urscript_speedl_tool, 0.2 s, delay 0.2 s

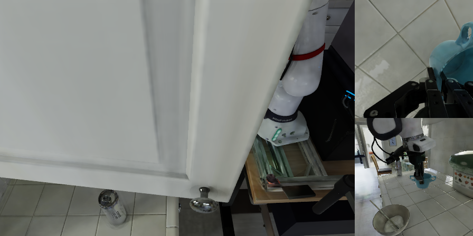R -197 699 720, -24 96 -10, -58 -23 -78, 4. Camera 819, 0 75 66, 100 0 0

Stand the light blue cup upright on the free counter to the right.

speedl(in_tool([-0.069, -0.090, -0.006, 0.01, -0.02, 0.05]), a=5)
rq_move(255)
